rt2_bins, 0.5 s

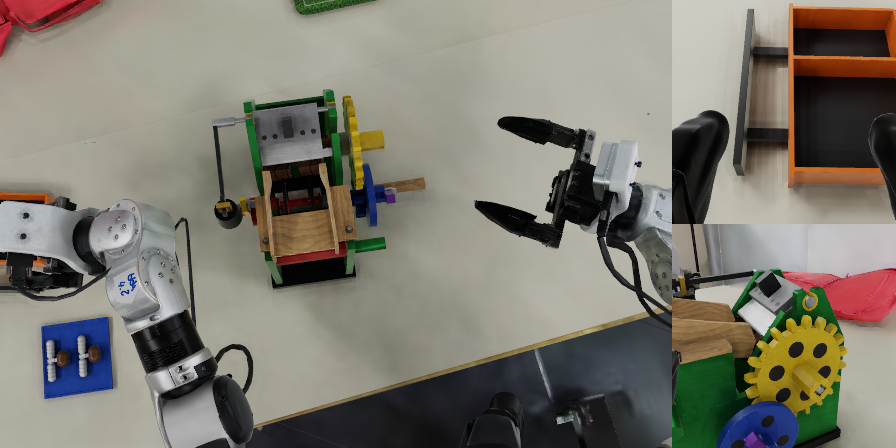R 318 -174 207, 55 83 11, 84 -55 -1, 81. L 397 310 97, 26 82 -51, 95 -30 0, 51. Camera 149 32 835, 24 -7 -97, -27 -96 0

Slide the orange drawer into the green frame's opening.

0 129 128 128 128 128 127 0 110 137 88 128 128 129 187
